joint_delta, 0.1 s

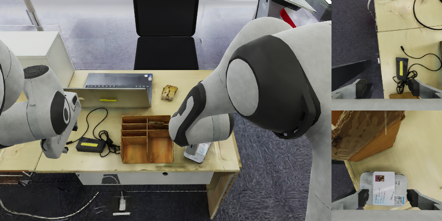R joints 19 30 -3 -135 8 165 -14, 482 -123 69, 1 1 -100, 92 -39 1, 66. L joints -31 6 37 -151 -9 156 -24, 419 316 170, -1 1 -100, 99 -11 -1, 73. Camera -1 5 807, 65 -1 -76, -1 -100 1

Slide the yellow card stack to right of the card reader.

R494427476504474415483508 L500500500500500500500501
